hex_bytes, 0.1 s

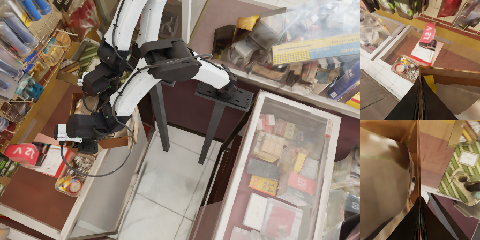R -274 860 453, -37 93 1, 3 0 100, 4. L -358 850 254, -71 69 -14, -17 2 98, 3. Camera 1049, 0 92 38, 100 0 0

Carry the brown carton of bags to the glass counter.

7AA76D7D784F7FD740FFF77670376689D7FF772FFF
